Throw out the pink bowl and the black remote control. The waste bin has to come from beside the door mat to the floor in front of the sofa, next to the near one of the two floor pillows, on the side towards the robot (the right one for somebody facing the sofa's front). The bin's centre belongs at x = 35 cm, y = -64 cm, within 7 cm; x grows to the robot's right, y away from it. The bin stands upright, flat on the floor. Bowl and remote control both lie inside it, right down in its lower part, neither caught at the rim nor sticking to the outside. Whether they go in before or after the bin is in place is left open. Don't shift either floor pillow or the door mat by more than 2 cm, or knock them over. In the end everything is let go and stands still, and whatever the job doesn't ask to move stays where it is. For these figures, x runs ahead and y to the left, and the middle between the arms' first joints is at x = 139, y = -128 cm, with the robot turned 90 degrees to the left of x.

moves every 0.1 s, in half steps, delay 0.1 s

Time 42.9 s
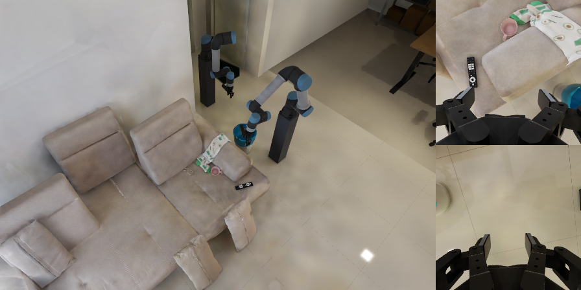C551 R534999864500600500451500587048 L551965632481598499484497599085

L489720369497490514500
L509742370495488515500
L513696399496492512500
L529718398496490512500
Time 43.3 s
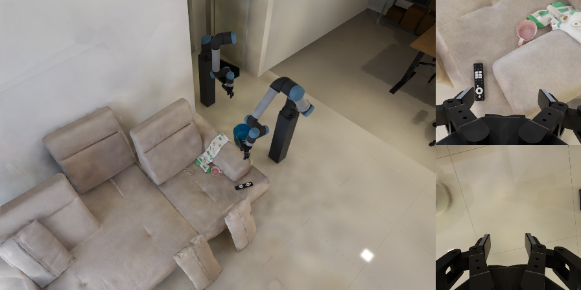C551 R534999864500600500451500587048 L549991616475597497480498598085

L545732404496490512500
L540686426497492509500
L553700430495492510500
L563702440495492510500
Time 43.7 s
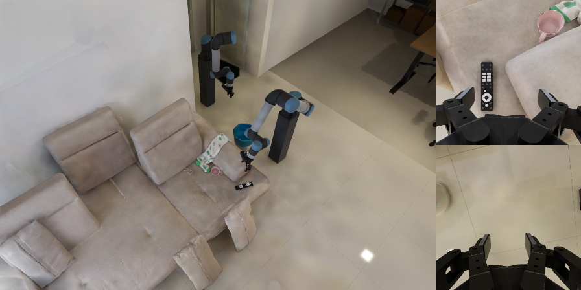C551 R534999864500600500451500587048 L552999605471595495476498597085

L575710447495492510500
L582704457495492510500
L579684468497492509500
L571652478495494508500
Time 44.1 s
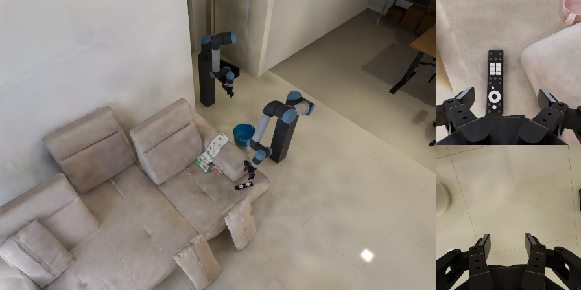C551 R534999864500600500451500587048 L560999598467594491473499596085

L553612487497494507500
L536572493
L522542498
L513522499
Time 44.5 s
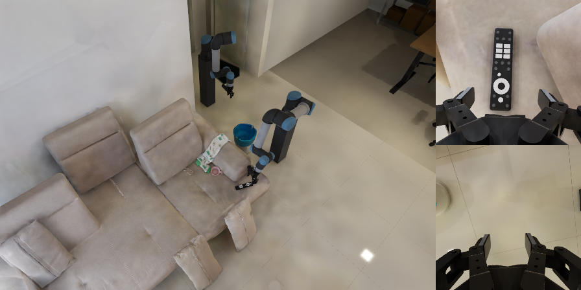C551 R534999864500600500451500587048 L567999596464593489471500596085

L508512497
L504508500
L503506498
L502504499
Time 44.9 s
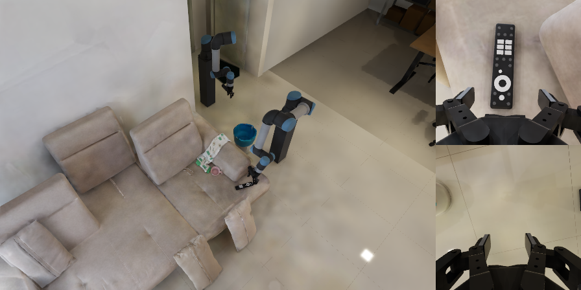C551 R534999864500600500451500587048 L568999596464593489470500596085

hold
hold
hold
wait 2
L495510496499504498481
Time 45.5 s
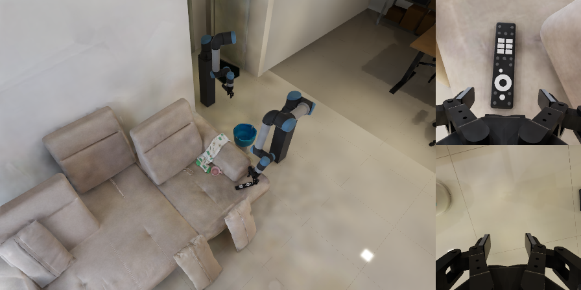C551 R534999864500600500451500587048 L568999596464593489470500595085

L491518489499506498481
L487528484499510498481
L485534484502508499490
L483540485502508499491
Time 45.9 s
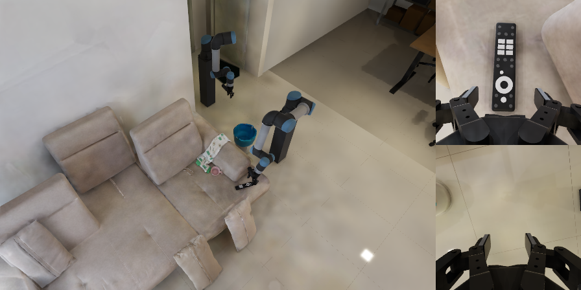C551 R534999864500600500451500587048 L567999595464593489472500596070

L486532490
L487532492
L490530495
L491526497
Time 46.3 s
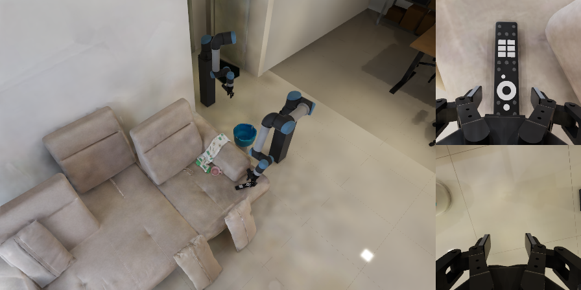C551 R534999864500600500451500587048 L565999593464593491475500597066

L492524498
L491522501
L491520501
L492516503
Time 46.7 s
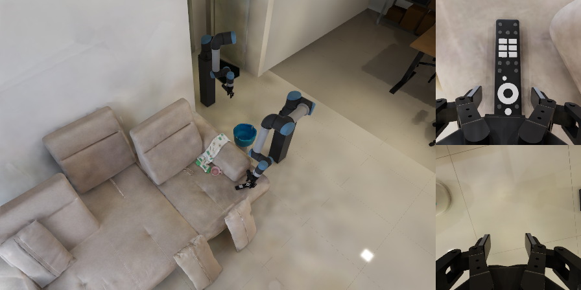C551 R534999864500600500451500587048 L565999592464593491475500597066

L494510502
L495506503
L497504502
L497502502500500500460
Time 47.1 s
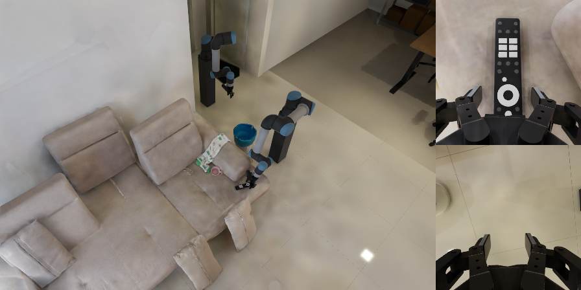C551 R534999864500600500451500587048 L564999592464593491475500597066

L498502504500500500460
L498502504500500500460
L498502504
L498500501500500500460
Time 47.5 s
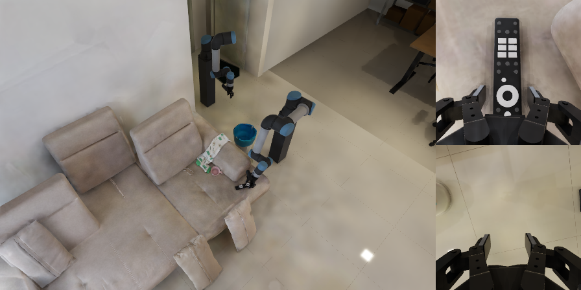C551 R534999864500600500451500587048 L564999592464593491475500597049

L499502503500500500460
L500500500500500500463
L500500500500500500463
L500500500500500500463
